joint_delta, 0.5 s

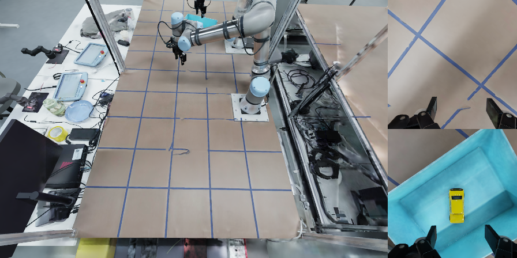R joints 46 -99 124 -116 -89 -83, 374 -548 172, 0 0 -100, 62 -78 0, 74. L joints -107 -109 -96 -65 90 -55, 527 73 160, 0 0 -100, 61 -79 0, 75. Camera 436 1123 1016, -2 -48 -88, -100 -1 3

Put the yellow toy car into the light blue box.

R499499498502501499501
